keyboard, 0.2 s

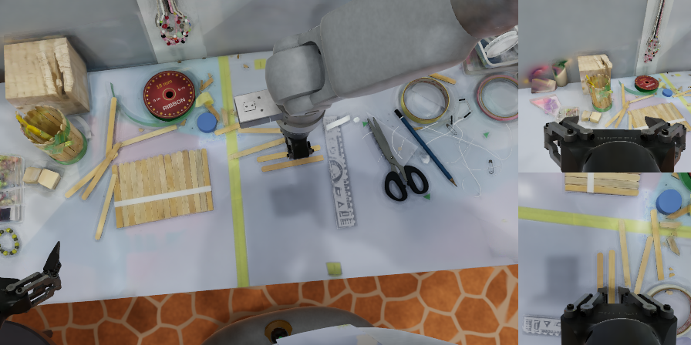R 55 991 331, 0 100 0, -21 -1 98, 17. L -324 822 147, 5 57 82, 100 0 -6, 102. Camera 1004, 0 96 28, 100 0 0

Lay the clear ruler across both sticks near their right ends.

R> d1 r5 s2
